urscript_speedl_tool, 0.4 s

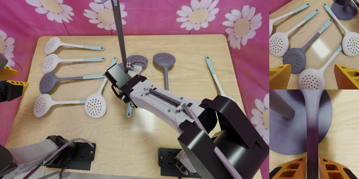R -24 580 220, 2 90 43, 99 4 -13, 15. L -385 389 182, 43 75 50, 76 0 -66, 60. Camera 614, -3 94 34, 100 3 0

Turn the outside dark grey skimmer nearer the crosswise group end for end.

speedl(in_tool([0.001, 0.000, -0.001, 0.00, 0.00, 0.00]), a=5) # right
rq_move(230) # right
speedl(in_tool([0.000, 0.000, 0.000, 0.00, 0.00, 0.00]), a=5) # left
rq_move(92) # left
